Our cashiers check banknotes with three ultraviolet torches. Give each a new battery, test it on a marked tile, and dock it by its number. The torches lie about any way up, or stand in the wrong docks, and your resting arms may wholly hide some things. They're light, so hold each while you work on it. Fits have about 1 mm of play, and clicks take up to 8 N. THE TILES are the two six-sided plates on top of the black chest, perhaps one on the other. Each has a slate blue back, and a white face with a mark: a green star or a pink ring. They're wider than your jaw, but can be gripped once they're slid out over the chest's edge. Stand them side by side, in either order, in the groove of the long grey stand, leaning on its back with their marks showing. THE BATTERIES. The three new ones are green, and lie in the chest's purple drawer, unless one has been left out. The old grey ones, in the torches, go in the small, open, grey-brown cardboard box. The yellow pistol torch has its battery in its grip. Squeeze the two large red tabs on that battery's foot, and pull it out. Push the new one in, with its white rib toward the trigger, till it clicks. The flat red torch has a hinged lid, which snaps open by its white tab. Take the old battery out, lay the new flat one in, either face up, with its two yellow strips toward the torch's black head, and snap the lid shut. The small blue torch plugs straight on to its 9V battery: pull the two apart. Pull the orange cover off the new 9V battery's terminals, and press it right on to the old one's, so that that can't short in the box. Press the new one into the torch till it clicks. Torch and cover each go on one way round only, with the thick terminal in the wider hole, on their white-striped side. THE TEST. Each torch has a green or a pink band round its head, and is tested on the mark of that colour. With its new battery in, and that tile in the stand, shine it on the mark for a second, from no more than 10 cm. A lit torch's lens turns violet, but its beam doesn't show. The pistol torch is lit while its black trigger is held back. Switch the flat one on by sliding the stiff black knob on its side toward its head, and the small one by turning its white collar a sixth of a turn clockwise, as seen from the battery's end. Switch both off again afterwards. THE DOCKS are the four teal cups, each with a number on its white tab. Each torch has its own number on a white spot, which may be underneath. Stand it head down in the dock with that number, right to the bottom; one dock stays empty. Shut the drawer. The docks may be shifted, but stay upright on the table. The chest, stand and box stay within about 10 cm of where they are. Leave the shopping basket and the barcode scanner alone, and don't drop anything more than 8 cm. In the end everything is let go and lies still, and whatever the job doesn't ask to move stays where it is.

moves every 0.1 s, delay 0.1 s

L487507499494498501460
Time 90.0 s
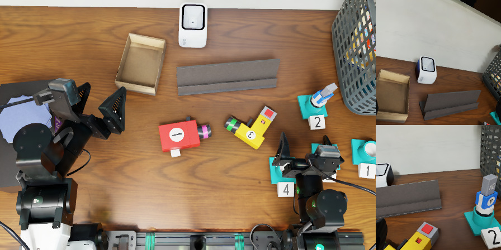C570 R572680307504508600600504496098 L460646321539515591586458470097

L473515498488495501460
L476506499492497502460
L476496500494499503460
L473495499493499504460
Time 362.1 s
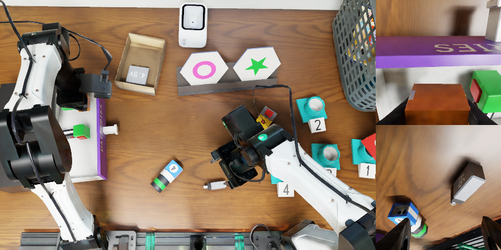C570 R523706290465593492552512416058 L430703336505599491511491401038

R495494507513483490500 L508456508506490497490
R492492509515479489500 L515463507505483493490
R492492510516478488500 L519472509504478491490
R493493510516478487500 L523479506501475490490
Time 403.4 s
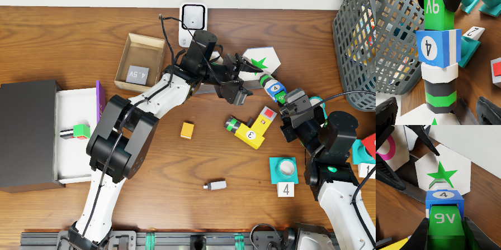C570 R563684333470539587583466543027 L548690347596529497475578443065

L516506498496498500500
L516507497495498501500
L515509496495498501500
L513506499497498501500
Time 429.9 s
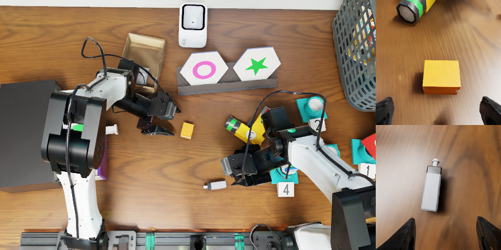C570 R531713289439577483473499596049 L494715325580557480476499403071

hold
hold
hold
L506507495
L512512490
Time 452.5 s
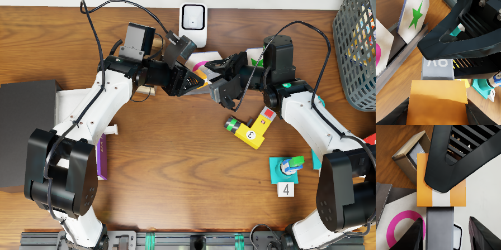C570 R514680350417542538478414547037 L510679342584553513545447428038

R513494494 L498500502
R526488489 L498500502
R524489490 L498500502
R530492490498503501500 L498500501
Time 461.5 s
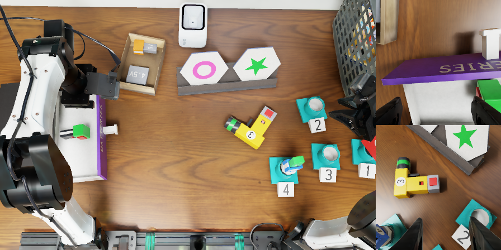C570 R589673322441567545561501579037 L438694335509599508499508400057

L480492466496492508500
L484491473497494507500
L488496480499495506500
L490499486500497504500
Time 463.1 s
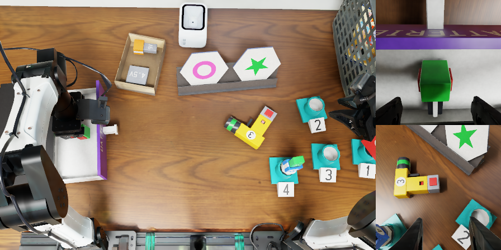C570 R589673322441567545561501579037 L430702318500600495511495401057

L497489501504500502500
L498491501503501502500
L499495501
L499498501
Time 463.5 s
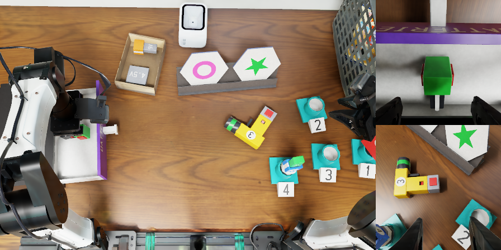C570 R589673322441567545561501579037 L429700318499600498511498401057

hold
hold
hold
L498513500
L496524499502501501500
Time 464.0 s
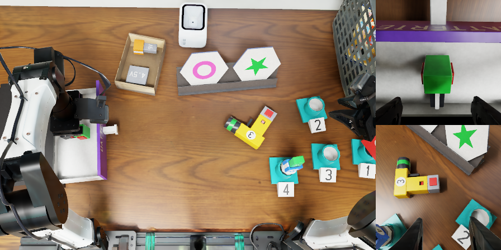C570 R589673322441567545561501579037 L429700319498600499511499401057

L497526495
L498525492
L498522496
L498523496
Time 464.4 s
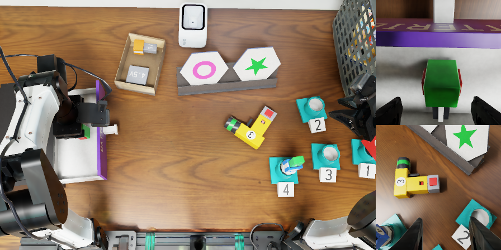C570 R589673322441567545561501579037 L428706319497600502511502401057

L499518494497501499500
L500519494496501499500
L500520495496501499500
L500521496496500499500
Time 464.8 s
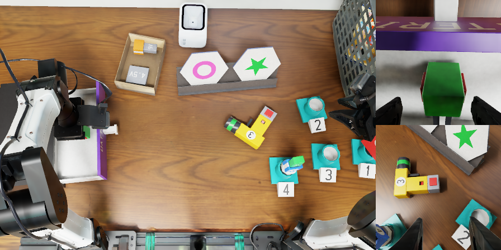C570 R589673322441567545561501579037 L427709319497600504511504401057

L501520495496500499500
L501520495496500499500
L501520495496500499500
L501519495496500499500
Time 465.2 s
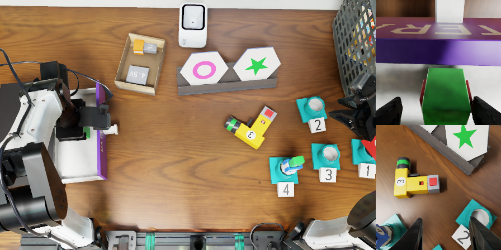C570 R589673322441567545561501579037 L427713320497600504511504401057

L501515494496500499500
L501513494496500499500
L501511494496500499500
L501511494496500499500
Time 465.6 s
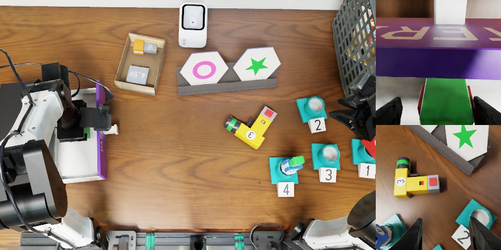C570 R589673322441567545561501579037 L427714320497600504511504401057

L501511495496500499500
L501511495496500499500
L500509495497500499500
L500505497
L500502499
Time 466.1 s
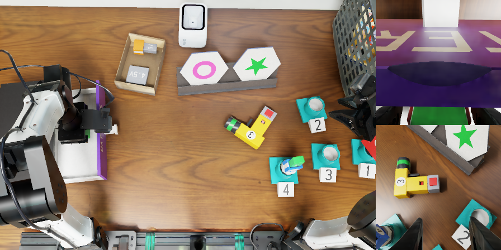C570 R589673322441567545561501579037 L427716318497600500511501401057

hold
hold
L500500500500500500460
L500500500500500500460
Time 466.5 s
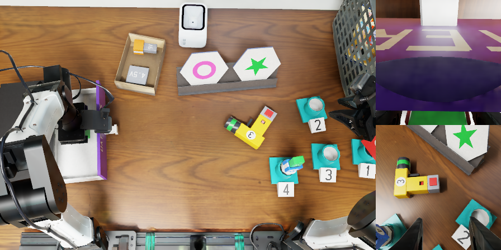C570 R589673322441567545561501579037 L427717318497600500511501401047

L500500500500500500464
L500500500500500500468
L500500500500500500468
L500500500500500500468
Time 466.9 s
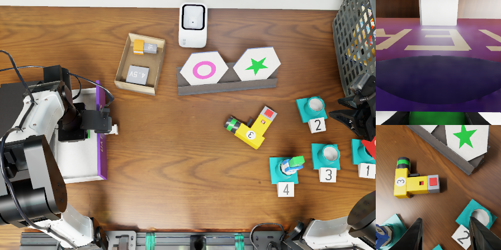C570 R589673322441567545561501579037 L427717318497600500511500401032

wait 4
L500486500
L500472500
L499458503
L497445514506500502490
L496439516508500502490
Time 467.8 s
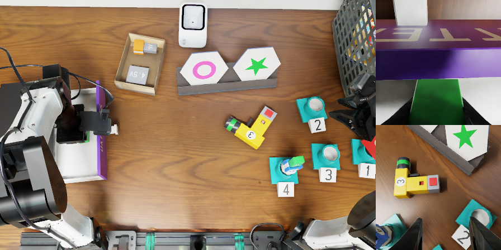C570 R589673322441567545561501579037 L428712315499600493511493401032

L497439515508500502490
L502442510508501502490
L505440510509502503490
L517448503510504504490
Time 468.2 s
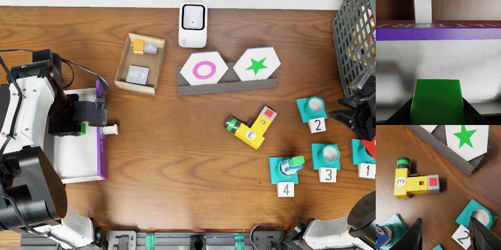C570 R589673322441567545561501579037 L429699315501600492511492401032

L529461498509506503490
L538474491506507501490
L540482487504506500490
L541488482502505500490
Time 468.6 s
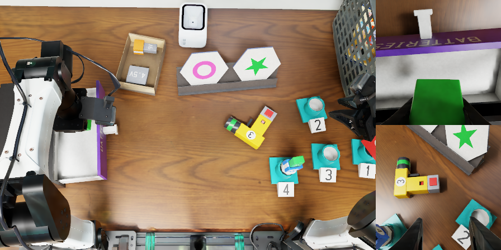C570 R589673322441567545561501579037 L437689315497600499502499400032

L541490480501505500490
L540497480501504500490
L538503481502504500490
L537508482502503499490
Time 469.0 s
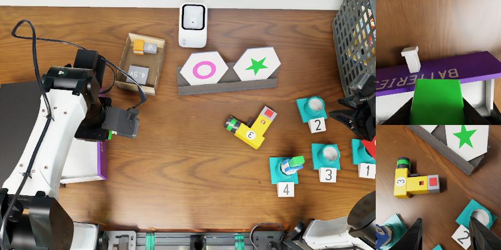C570 R589673322441567545561501579037 L451689309497600497492497400032

L534513485503502499490
L532517486503502499490
L531520486502502499490
L530521486502502499490
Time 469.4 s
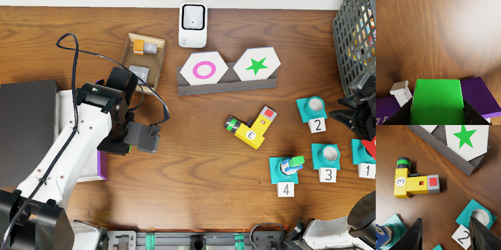C570 R589673322441567545561501579037 L462697304496600498484497401032

L529522486502502499490
L529523486501502499490
L528525487500501499490
L525525488499501499490
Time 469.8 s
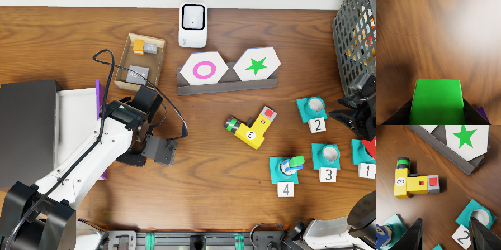C570 R589673322441567545561501579037 L471706300497600500478499402032

L521523488
L515514491499499499490
L510512494
L507512496
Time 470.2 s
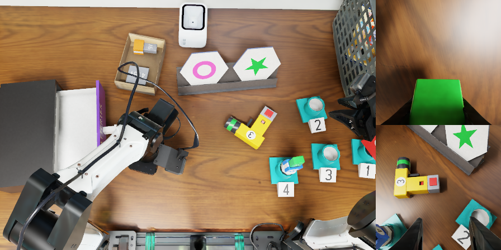C570 R589673322441567545561501579037 L476713297496600499476498403032

L506513496
L506511496
L506508497
L505504497
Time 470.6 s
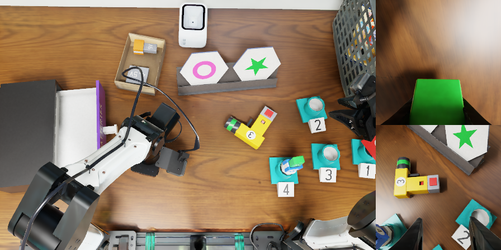C570 R589673322441567545561501579037 L477718297496600499476498403032

L505504497
L505505498
L505507498
L505506497
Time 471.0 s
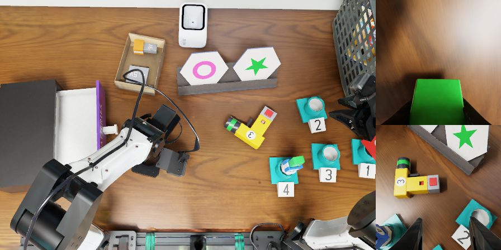C570 R589673322441567545561501579037 L477720297496600500477499403032

L505503497
L505501497
L505501497
L505501497
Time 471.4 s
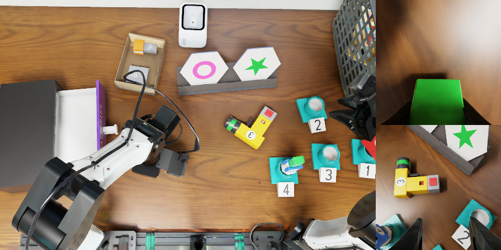C570 R589673322441567545561501579037 L477721297496600500477499403032

L505501497
L504501497
L503501497
L503501497
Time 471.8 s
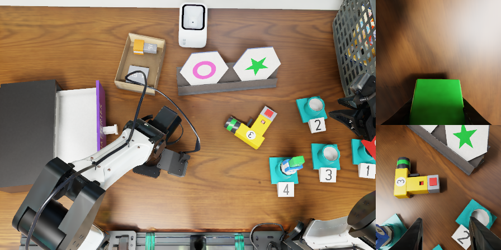C570 R589673322441567545561501579037 L478721297496600500477499403032

L503501497
L503501497499501498520
L503501497499501498520
L502500497499501499517
L499498502
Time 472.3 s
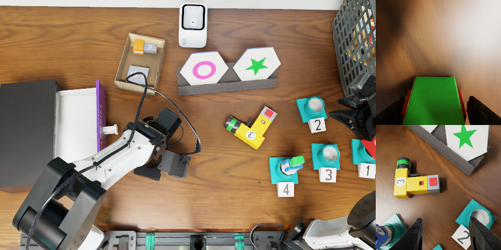C570 R589673322441567545561501579037 L479722296498600499477498403051

L498498504
L498498504
L498498504
L498498504
L499483504
L499469504
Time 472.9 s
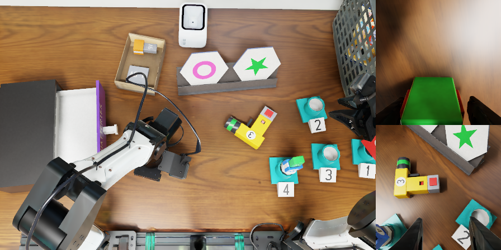C570 R589673322441567545561501579037 L479722295498600497477497403051

L511460511504496498500
L524457518507492496500
L535469521507485495500
L540481519505480495500
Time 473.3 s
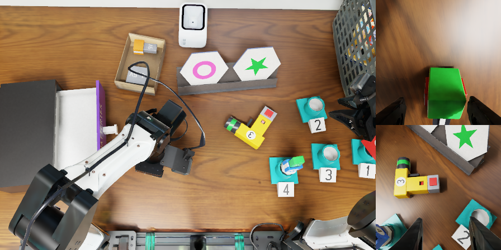C570 R589673322441567545561501579037 L482712297498600498480498402051

L531491513502481496500
L532496511501480496500
L537494513501478495500
L534494512501481495500
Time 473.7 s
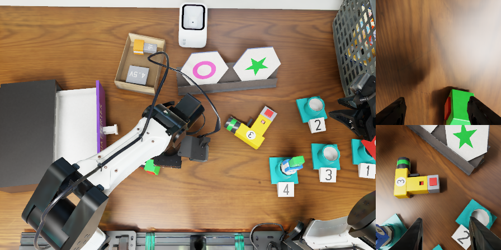C570 R589673322441567545561501579037 L493709302500600502496502400051

L535494512501479495500
L538494513501478495500
L534495511501481495500
L535495512501480495533
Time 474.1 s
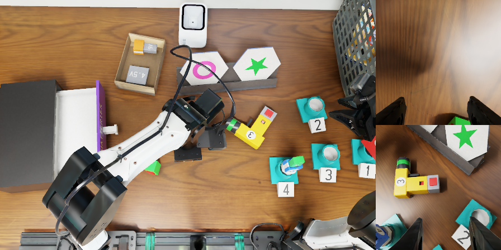C570 R589673322441567545561501579037 L504709306503600504514504401051

L538494513501478495533
L534494512501481495515
L534495512501479495500
L537495514501478495500
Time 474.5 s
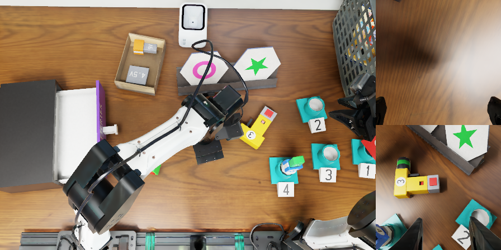C570 R589673322441567545561501579037 L515708310506600507531504405084

L532495512501481496500
L533495512501480496500
L535494514501478496500
L532495513502481496500
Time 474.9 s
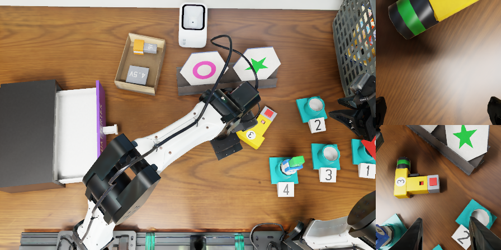C570 R589673322441567545561501579037 L525707314509599508547503412084

L533496512502480496500
L534495514502478497500
L530496515502481497500
L529497514502481497500
